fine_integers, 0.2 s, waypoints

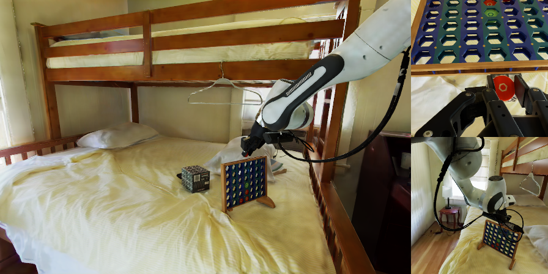R 673 -126 273, 49 -7 -87, 20 98 4, 30. Camera 181 592 522, 71 -67 -21, -68 -73 2
67288,-12635,27317,2827,26078,-217,3042

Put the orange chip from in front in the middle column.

67620,-12886,27046,2301,26094,-387,0
